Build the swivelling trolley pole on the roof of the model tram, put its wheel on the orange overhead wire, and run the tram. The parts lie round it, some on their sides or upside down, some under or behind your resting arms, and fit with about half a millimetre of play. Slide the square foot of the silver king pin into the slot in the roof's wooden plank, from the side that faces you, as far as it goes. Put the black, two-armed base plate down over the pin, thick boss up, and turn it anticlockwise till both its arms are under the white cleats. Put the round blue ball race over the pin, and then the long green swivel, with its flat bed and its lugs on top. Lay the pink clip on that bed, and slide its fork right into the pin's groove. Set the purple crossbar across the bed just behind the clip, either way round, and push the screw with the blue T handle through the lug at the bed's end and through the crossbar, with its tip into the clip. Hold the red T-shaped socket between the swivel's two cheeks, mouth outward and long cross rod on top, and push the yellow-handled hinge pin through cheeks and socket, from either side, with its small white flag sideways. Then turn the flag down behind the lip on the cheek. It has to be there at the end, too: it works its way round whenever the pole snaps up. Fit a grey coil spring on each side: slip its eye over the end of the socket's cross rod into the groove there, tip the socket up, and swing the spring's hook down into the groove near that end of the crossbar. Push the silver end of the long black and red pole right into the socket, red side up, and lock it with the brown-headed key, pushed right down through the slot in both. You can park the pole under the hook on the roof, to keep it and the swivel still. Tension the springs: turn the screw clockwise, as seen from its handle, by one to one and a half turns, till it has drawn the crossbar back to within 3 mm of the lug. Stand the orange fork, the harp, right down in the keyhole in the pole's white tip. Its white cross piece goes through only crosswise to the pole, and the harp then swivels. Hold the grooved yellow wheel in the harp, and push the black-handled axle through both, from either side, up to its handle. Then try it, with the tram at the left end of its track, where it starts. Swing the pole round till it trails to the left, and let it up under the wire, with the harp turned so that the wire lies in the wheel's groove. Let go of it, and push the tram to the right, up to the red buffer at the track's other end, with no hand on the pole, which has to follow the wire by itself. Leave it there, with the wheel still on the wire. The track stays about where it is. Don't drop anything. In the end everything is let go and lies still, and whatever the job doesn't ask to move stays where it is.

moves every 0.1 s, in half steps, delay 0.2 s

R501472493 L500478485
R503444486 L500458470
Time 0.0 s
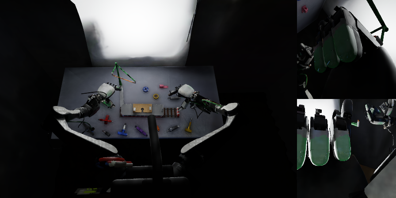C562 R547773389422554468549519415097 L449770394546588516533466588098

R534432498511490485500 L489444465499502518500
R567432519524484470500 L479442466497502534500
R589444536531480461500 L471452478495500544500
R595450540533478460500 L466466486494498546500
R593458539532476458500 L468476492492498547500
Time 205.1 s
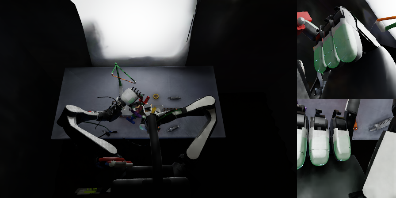C562 R514766364567544559543411517050 L490771388565573521545441566011

R511492500493546525505
R513492501493548525505
R514492503494546522505
R514492503494546522500
R512492503493548525505
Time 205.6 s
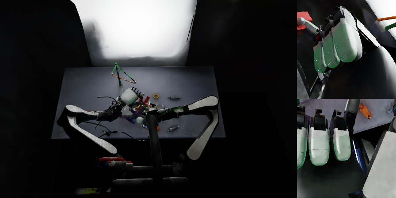C562 R516765362574561527564423500051 L490771388565573521545440566011

R512494502493548525500
R512494503492548523505
R514494503490548522500
R513492505491548524500
R513492505491548524500
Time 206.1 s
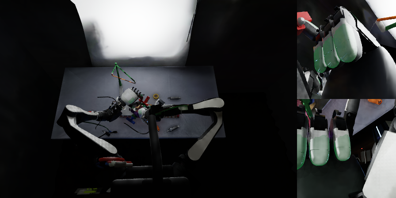C562 R519764361565575492572435477053 L490771388565573521545440566011

R515492504490548522500
R515494504488548523500
R515494504490548522505
R517494504491550524505
R516494502491550524505
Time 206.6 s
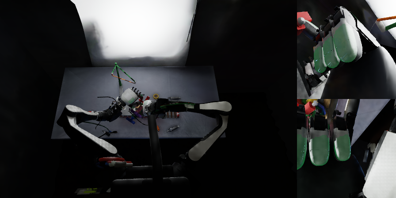C562 R521762360541583462569445453053 L490771388565573521545440566011

R518494501490548522500
R517496504487548521500
R515498504486548519500
R512498508485550520500
R512498508485548520500
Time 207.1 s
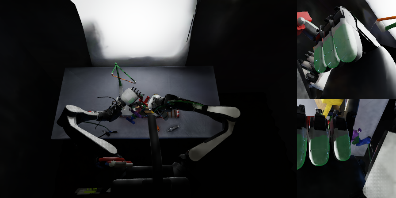C562 R524762358505582443555450433054 L490771388565573521545440566011

R512498508485548522505
R513500505486550519505
R511500506492530512505
R509500507499510503500
R502498506
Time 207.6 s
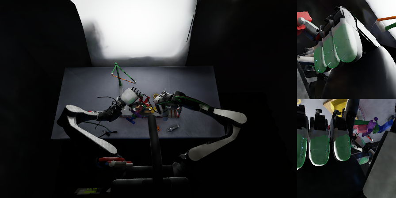C562 R525761358468572438534447422055 L490771388565573521545440566011

hold
hold
R501500502493518509500
R504500498487536516500
R511500500485546520500
R516500502484548518500
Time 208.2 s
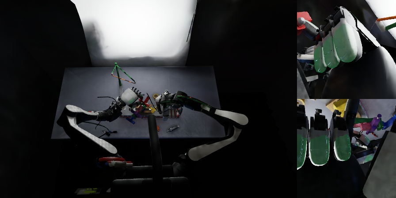C562 R525761359458568439529446420056 L490771388565573521545440566011

R514500503484548518500
R512500502483548516500
R511500500482548514500
R511500500482546514500
R509502501483546516500
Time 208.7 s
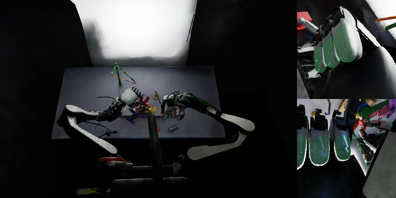C562 R526761359429552453507438422056 L490771388565573521545440566011

R508502499481546517500
R510502498480546515500
R510500498480546515500
R508502499480544515500
R507502497480544515500
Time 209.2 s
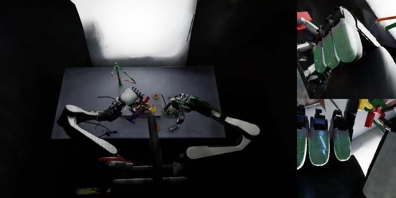C562 R526761359407532483485424437056 L490771388565573521545440566011

R506502498480546515500
R505502496480546513500
R505504496480544513500
R505502496480542513500
R505502496480544515500
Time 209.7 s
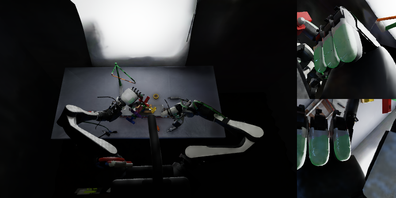C562 R527761360404519518475411461056 L490771388565573521545440566011

R502502495480544515500
R498506494478542516500
R491508495477540517500
R489510496477540517500
R486510497477540517500
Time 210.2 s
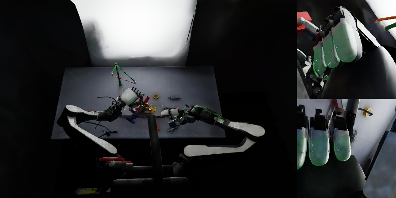C562 R527762360416513552478403489056 L490771388565573521545440566011

R486510497476540519500
R483510496476538519500
R481512497476538519500
R480512498476538519500
R474516500476538519500
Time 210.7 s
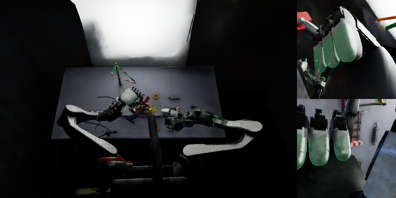C562 R526764362440516579494401515056 L490771388565573521545440566011

R468518503475538517500
R471512497485516511500
R476504491495498504500
R489500496
R495500498
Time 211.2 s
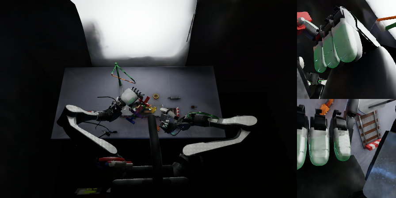C562 R523767363462524589512406531056 L490771388565573521545440566011

hold
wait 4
R492508506489518505500
R483516512477536512500
R462524512487524510500
R449530513497508503500
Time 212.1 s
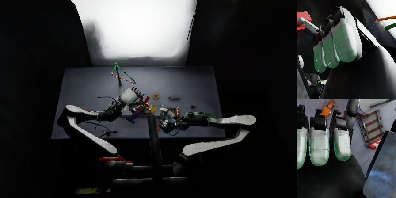C562 R522768364471529591518408535056 L490771388565573521545440566011

R452526510
R460520504500496500500
R480512500
R489506500
R498502501
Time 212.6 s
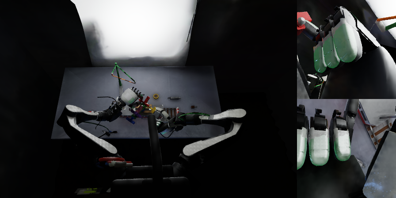C562 R514773367478532592524410537056 L490771388565573521545440566011

hold
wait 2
R517486495497506499500
R533472486493512499500
R543466484510496502500
R546466487529480503500
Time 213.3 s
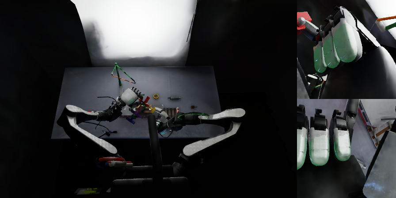C562 R514772366479533592524411538056 L490771388565573521545440566011

R548474495537472495500
R540480498537468489500
R529484501534466488500
R524486501534464488500
R524488501533464486500
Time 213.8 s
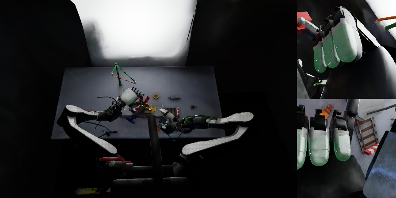C562 R521766362458513590515403521056 L490771388565573521545440566011

R523488503534464483500
R519488505535464485500
R516490502533462486500
R515492500533460486500
R514490503532462488500
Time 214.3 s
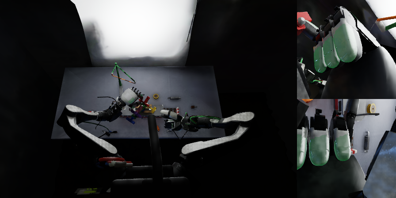C562 R524764361430495571500400494056 L490771388565573521545440566011

R515488504534462488500
R513488505534462488500
R512490503534460488500
R510490502534460488500
R507492501533458490500
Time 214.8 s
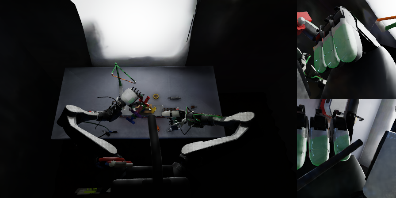C562 R527762360409489540497406466056 L490771388565573521545440566011

R503492503534458492500
R503494503534458492500
R502494504534460494500
R500494500534460494500
R499492503531462496500
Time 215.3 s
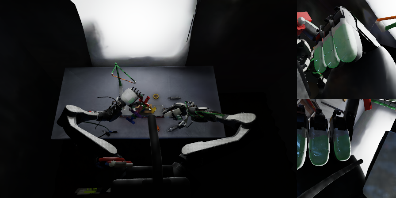C562 R529761360400492501506421439056 L490771388565573521545440566011

R501492502533460495500
R501496502534456494500
R499496503534458494500
R496498502535458496500
R496496500535460496500
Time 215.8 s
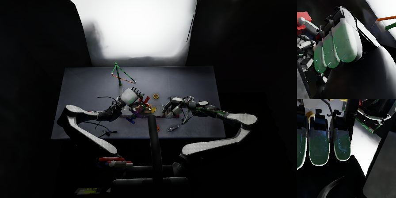C562 R530760361406503466525440424056 L490771388565573521545440566011

R494496501533460497500
R494496501533458497500
R494498502535458496500
R494498501535458496500
R494496501533458497500
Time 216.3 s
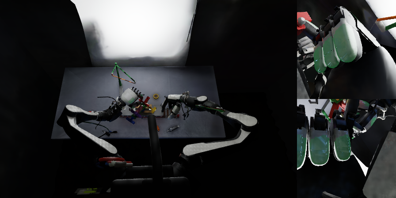C562 R529760361424523439551462422056 L490771388565573521545440566011

R495496498519474498500
R495498498507490501500
hold
hold
hold
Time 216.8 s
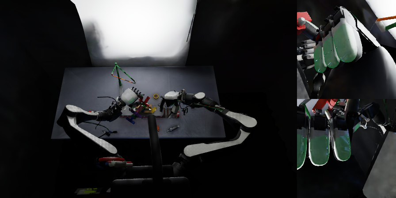C562 R529759362439537430566476429056 L490771388565573521545440566011

hold
R497500499513484499500
R496500502526468495500
R493500503533458497500
R491500504535458496500
R491500504533458497500
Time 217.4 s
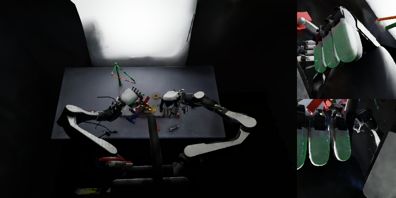C562 R529760361447543427573479434056 L490771388565573521545440566011

R491498504533458497500
R490498502533458497500
R489500500533456497500
R489502500533456495500
R490502502531456496500
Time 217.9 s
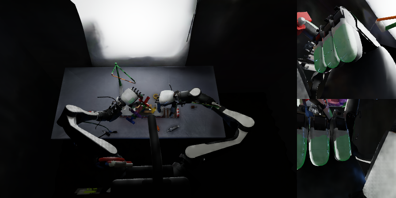C562 R528760362475567430591493460056 L490771388565573521545440566011

R489502505531454496500
R488502503530454494500
R486502502530454494500
R485502500531454496500
R485504500529454496500
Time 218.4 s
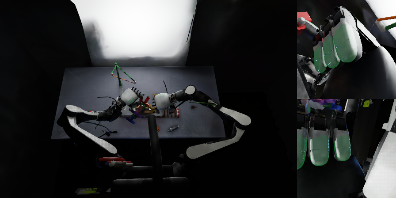C562 R526761364502585448600494495056 L490771388565573521545440566011

R487504499528454494500
R487504499527452493500
R485504500529452492500
R483504501527452493500
R483506501527452493500
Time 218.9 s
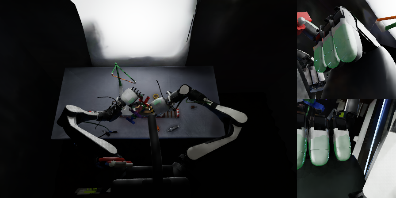C562 R524762365523595480593484534056 L490771388565573521545440566011

R483506501527452493500
R483506501527450493500
R483506501525450492500
R486506502527452491500
R476512506532456497500
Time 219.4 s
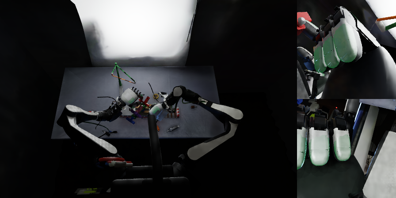C562 R521764367530594514572468562056 L490771388565573521545440566011

R469518509535458505500
R465522515522472506500
R468526518511486504500
R466522517500496504500
R470518517494502502500
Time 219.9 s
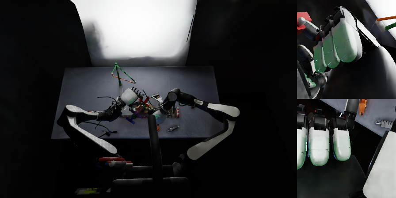C562 R516766369521587544550452572056 L490771388565573521545440566011

R481510511
R488504503
R496500500
hold
hold
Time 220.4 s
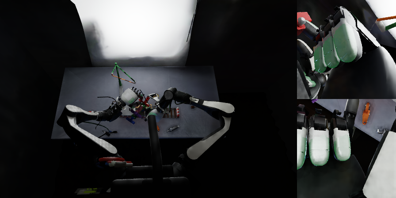C562 R511770372519588543550453573056 L490771388565573521545440566011

hold
R497502497504502498500
R495506493508504494500
R497516497507500497500
R497522499
R504522505502500499500
R502514506
